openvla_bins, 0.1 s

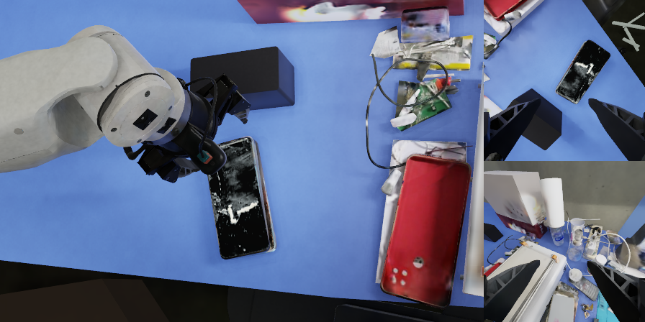R 441 -54 554, -3 -63 78, 90 -35 -25, 82. L -34 -27 818, 34 21 92, -71 70 10, 82. Camera 856, -35 -19 -92

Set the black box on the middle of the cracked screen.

128 128 128 128 128 128 255 129 115 131 119 123 102 255
